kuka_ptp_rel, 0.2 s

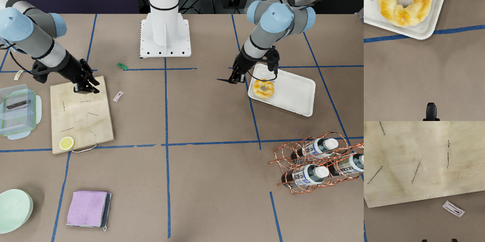R joints 43 -81 111 -65 128 154, 406 -273 159, -2 34 -94, -100 -6 -1, 34. L joints -37 -102 -115 -102 -120 -150, 373 272 134, -2 -14 -99, 99 -14 0, 11. Camera 853 1 810, -41 6 -91, 6 100 4

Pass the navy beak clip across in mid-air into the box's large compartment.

R: PTP_REL {A1 -2.96, A2 6.40, A3 -1.34, A4 -4.09, A5 -2.98, A6 2.99}
R: GRIP(33.7)
L: PTP_REL {A1 1.24, A2 -6.66, A3 3.09, A4 1.50, A5 0.68, A6 -3.58}
L: GRIP(0.0)
